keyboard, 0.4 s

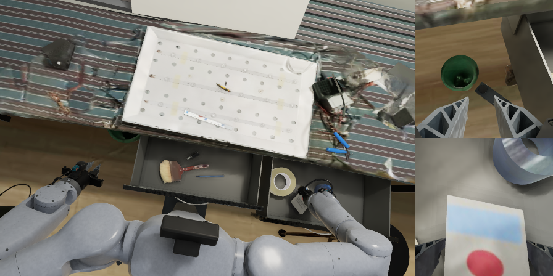R 568 1210 -57, 18 98 7, 65 -7 -75, 69. L -338 1005 72, 18 82 54, 95 0 -32, 24. Camera 1015, 8 98 18, 100 -8 0

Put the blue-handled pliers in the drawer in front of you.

R> r1 z9
